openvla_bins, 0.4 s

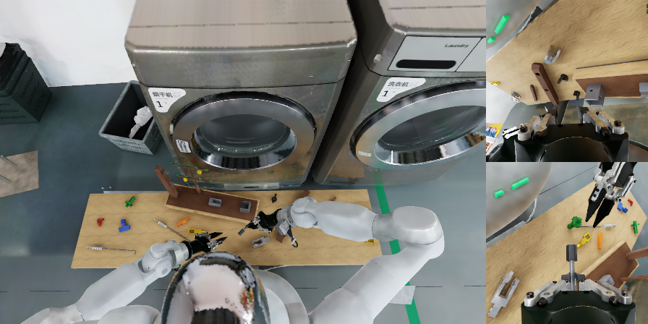R 22 270 1205, -66 31 68, -59 -78 -21, 7. L -83 303 1174, 70 -12 70, -68 -40 61, 30. Camera 1491, -2 -47 -88

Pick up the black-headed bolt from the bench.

101 120 107 147 113 117 0 138 123 108 121 127 133 80
